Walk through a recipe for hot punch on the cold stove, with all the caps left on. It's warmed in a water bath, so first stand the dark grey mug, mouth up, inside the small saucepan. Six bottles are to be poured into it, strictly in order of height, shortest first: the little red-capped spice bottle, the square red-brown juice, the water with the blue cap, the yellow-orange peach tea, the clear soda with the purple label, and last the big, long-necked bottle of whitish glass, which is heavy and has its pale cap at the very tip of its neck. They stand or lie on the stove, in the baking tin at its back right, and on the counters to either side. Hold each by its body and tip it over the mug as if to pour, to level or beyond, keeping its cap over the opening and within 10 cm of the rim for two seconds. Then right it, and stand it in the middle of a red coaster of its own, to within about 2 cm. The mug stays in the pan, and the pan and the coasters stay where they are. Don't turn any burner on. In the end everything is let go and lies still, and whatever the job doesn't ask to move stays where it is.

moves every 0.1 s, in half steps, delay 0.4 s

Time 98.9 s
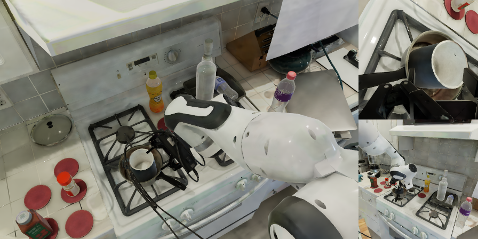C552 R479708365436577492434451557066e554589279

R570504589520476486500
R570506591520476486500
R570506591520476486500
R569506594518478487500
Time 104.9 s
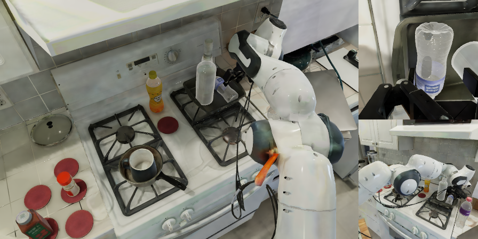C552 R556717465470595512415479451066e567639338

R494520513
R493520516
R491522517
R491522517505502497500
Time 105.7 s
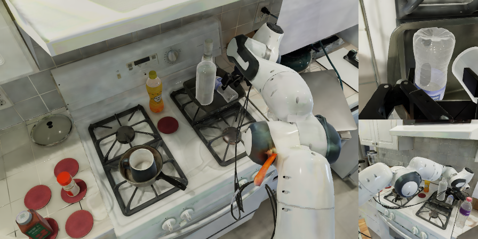C552 R555723465469595510416478451066e567642339

R492520518505502497500
R492522518505502497500
R491524517505502497500
R491520517505502497500
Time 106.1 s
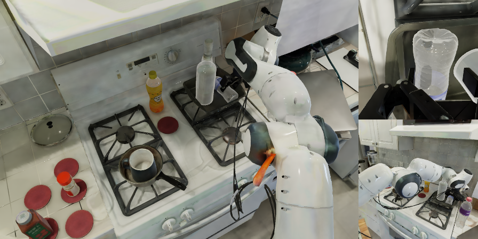C552 R554726465469595510416478451066e567643339

R491520517505502497500
R491520517505502497500
R491520517505502497500
R493520516505504497500
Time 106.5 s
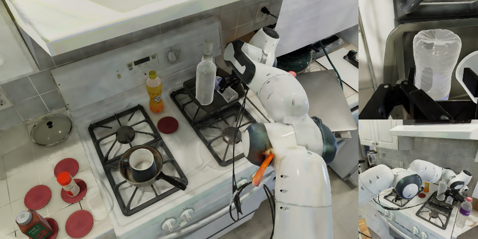C552 R553728465469595510416478451066e566645340

R493518516
R495512515
R495508515
R496504514
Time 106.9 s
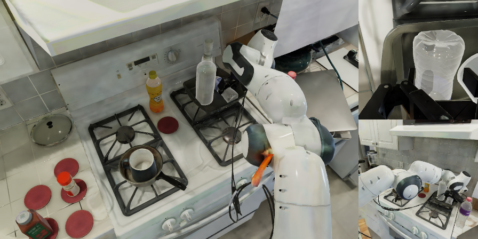C552 R552731466470595510416478451066e566646340

R496502514
R496502514
R496504514
R497504511
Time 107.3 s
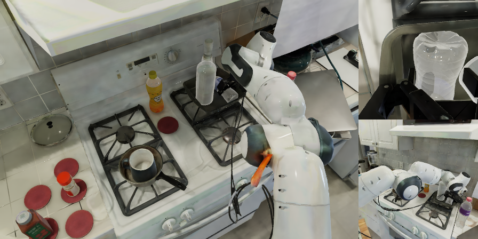C552 R552732466470595511416478451066e566647341

R498504508
R500502504
hold
R504500500
R504500500
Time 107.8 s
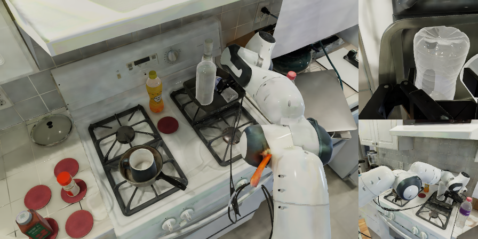C552 R551732467470595512415480451066e565647341

hold
hold
hold
hold
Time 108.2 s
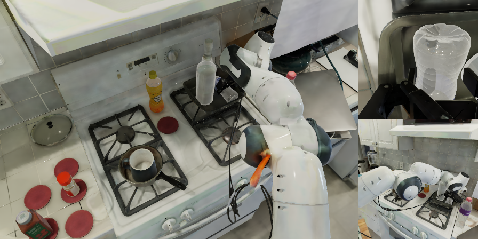C552 R551732468471595513415480452066e565648341

R499500498498498501460
R499500498498498501460
R499500498498498501460
R498500497498498501460
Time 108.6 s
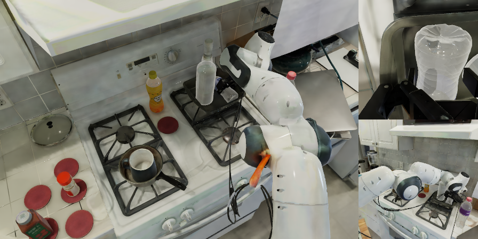C552 R551732468471595513414481452066e565648341

R498500497498500501460
R498500497498500501460
R498500497
R498500497
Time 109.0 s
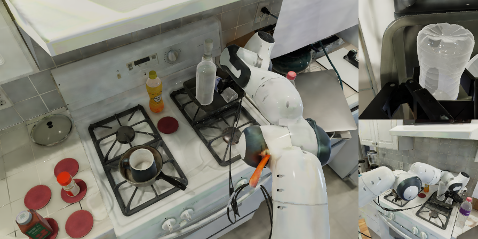C552 R552732468471595513414481452055e565648341

hold
hold
R501484497
R501468497
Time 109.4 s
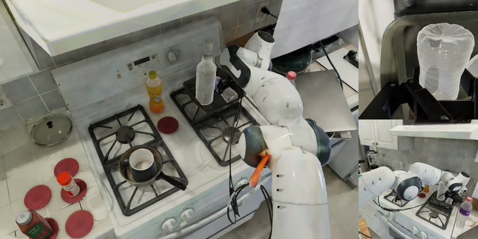C552 R552732468471595513415481452055e565648341

R504436500
R506404503
R513386499
R521378492
R533368469506500499490
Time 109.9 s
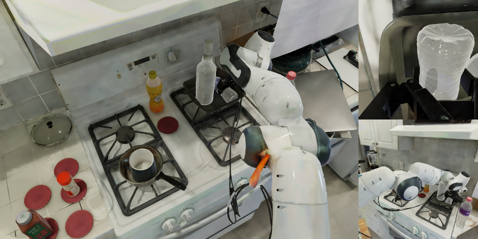C552 R551732467471595512415480452055e565648341

R541362448508500498490
R543358419511498496490
R541354400514496492490
R529392411512496493490
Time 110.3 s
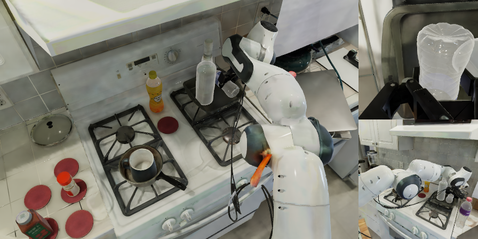C552 R552720468471595512415480452055e565644340

R519410406512494493490
R515424406514494492490
R511430403518494487490
R507428396520494483490
